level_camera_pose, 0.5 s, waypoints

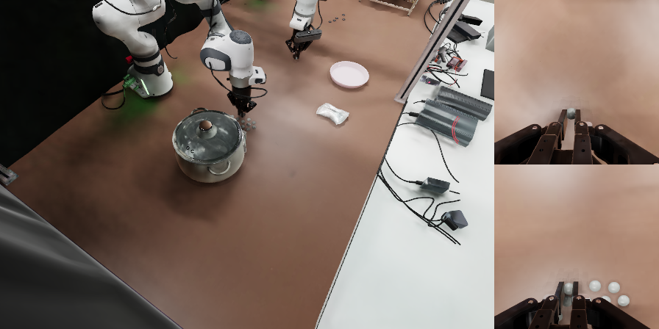R -19 833 804, -1 100 2, 82 1 -57, 15. L 251 821 1184, -2 100 -1, -97 -2 -26, 14. Camera 855, 0 84 54, 100 0 0
R495708451499600502582501443015 L563705546498600499403498474014

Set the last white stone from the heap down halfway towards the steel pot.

R497708450500600500583500444000 L565708545500600500403500474000
